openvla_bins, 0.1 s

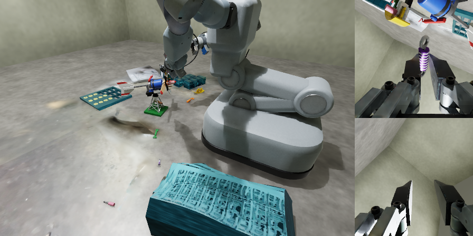R -3 -486 1218, -82 29 -50, 41 -31 -86, 27. L -87 -307 1125, -28 -12 95, -74 66 -14, 11. Camera 770, 1 -84 -54

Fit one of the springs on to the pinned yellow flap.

128 124 126 141 125 131 69 132 116 132 130 136 139 0
